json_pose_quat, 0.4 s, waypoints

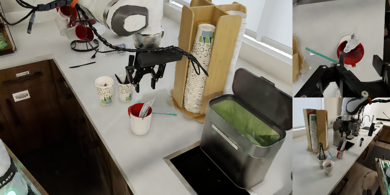R 506 -121 237, -1 1 -100, -91 41 1, 54. Camera -33 -613 749, 59 53 -61, 68 -73 1
{"arm": {"position": [0.506, -0.121, 0.237], "rotation": [0.003, 0.545, -0.838, -0.006], "gripper": 0.054}}

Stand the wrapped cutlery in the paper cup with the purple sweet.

{"arm": {"position": [0.495, -0.137, 0.149], "rotation": [0.001, 0.544, -0.839, -0.001]}}
